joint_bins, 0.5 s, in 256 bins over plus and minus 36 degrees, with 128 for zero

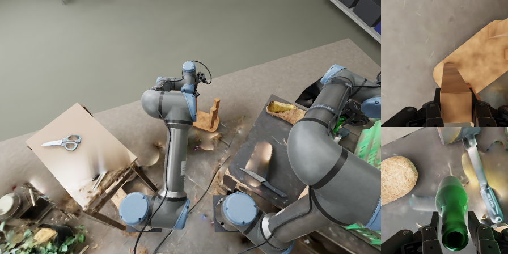R joints -131 -107 -86 -77 90 14, 367 -694 645, 0 0 -100, -83 -56 0, 37. L joints -96 -157 -61 -48 85 52, 802 -35 263, 7 -10 -99, -85 -52 -1, 32. Camera -88 -24 1460, 47 1 -88, 0 -100 -1

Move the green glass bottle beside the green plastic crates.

129 128 126 130 128 129 0 128 128 128 128 128 128 1
